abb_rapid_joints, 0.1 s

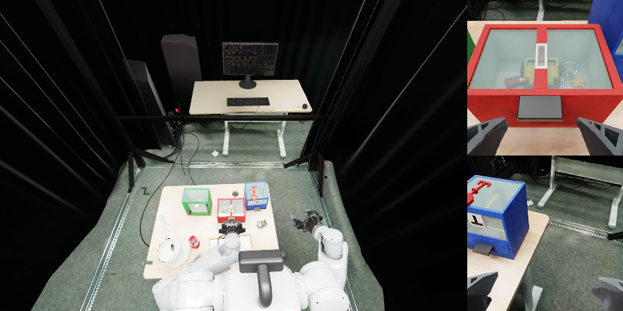R joints -117 -78 123 -135 -1 49 49, 361 -294 241, 78 24 -57, 30 -96 0, 79. L joints 84 -55 -33 -121 -60 21 70, 374 81 122, 75 0 -66, 0 -100 0, 56. Camera -57 72 1274, 64 -1 -77, -3 -100 -1
T_ROB_R: MoveAbsJ [-117.4,-78.3,123.5,-134.7,-1.1,49.2,48.8], vmax, fine, tool0;
T_ROB_R: g_MoveTo 78.8;
T_ROB_L: MoveAbsJ [84.3,-54.6,-33.2,-120.7,-60.1,20.6,69.6], vmax, fine, tool0;
T_ROB_L: g_MoveTo 56.0;

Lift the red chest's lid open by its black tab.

T_ROB_L: MoveAbsJ [84.7,-53.9,-34.1,-121.3,-61.4,20.8,69.7], vmax, fine, tool0;
T_ROB_L: g_MoveTo 55.9;
